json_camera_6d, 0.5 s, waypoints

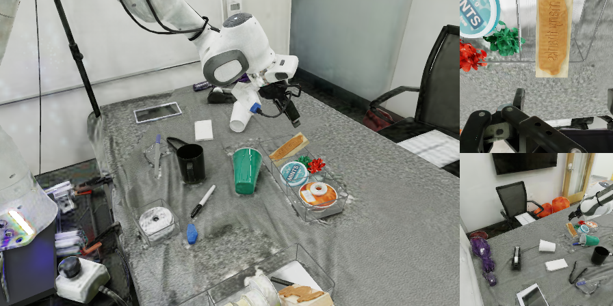R 182 -105 935, 48 61 63, -31 -56 77, 83. Camera 628, -6 -81 -58
{"arm": {"position": [0.182, -0.105, 0.935], "rotation": [-0.820, 0.566, 0.083, -0.307, -0.558, 0.771], "gripper": 0.083}}

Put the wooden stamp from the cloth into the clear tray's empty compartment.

{"arm": {"position": [0.170, -0.097, 0.933], "rotation": [-0.838, 0.542, 0.056, -0.304, -0.550, 0.778], "gripper": 0.083}}
